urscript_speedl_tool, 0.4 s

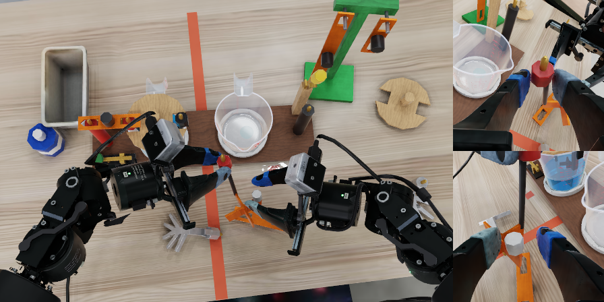R 44 701 112, -91 36 19, 29 24 93, 31. L -10 659 145, 91 30 29, 40 -37 -84, 19. Camera 817, 0 97 25, 100 0 0

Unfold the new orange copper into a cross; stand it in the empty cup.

speedl(in_tool([0.003, -0.002, -0.061, 0.00, 0.00, 0.00]), a=5) # right
rq_move(164) # right
speedl(in_tool([0.002, 0.002, 0.002, 0.00, 0.00, 0.00]), a=5) # left
rq_move(255) # left
